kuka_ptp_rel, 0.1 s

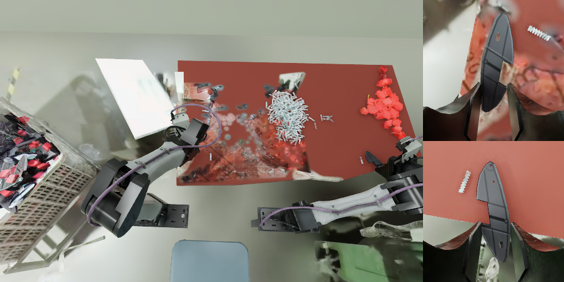R joints -73 134 104 -69 -42 -104, 202 -603 23, 60 32 -74, 45 -89 -1, 36. L joints -28 82 34 -19 -27 -43, 257 152 21, 52 22 -82, 35 -94 -3, 33. Camera -40 32 854, 37 2 -93, 4 -100 -1

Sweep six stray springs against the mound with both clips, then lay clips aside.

R: PTP_REL {A1 0.65, A2 -2.90, A3 -4.13, A4 4.60, A5 1.71, A6 4.52}
R: GRIP(0.0)
L: PTP_REL {A1 -1.05, A2 2.16, A3 2.08, A4 -0.56, A5 -0.41, A6 -1.29}
L: GRIP(0.0)
